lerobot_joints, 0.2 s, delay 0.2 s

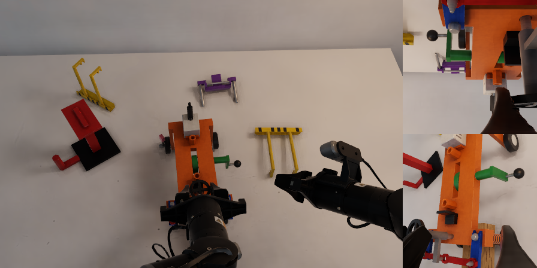R joints 4 70 -40 69 41 -37, 304 -144 184, 52 61 -59, 11 -74 -66, 26. L joints -72 96 -69 59 63 82, 291 20 178, 77 6 -63, -7 100 1, 39. Camera 15 26 813, 54 -2 -84, -3 -100 0
{"right_j1.pos": 4.0, "right_j2.pos": 70.1, "right_j3.pos": -40.2, "right_j4.pos": 68.5, "right_j5.pos": 41.5, "right_j6.pos": -36.8, "right_grip.pos": 26, "left_j1.pos": -71.6, "left_j2.pos": 96.4, "left_j3.pos": -69.2, "left_j4.pos": 58.6, "left_j5.pos": 62.6, "left_j6.pos": 81.6, "left_grip.pos": 40}

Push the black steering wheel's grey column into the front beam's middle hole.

{"right_j1.pos": 4.0, "right_j2.pos": 70.1, "right_j3.pos": -40.2, "right_j4.pos": 68.5, "right_j5.pos": 41.5, "right_j6.pos": -36.8, "right_grip.pos": 27, "left_j1.pos": -71.6, "left_j2.pos": 97.2, "left_j3.pos": -67.7, "left_j4.pos": 59.7, "left_j5.pos": 61.9, "left_j6.pos": 79.3, "left_grip.pos": 36}
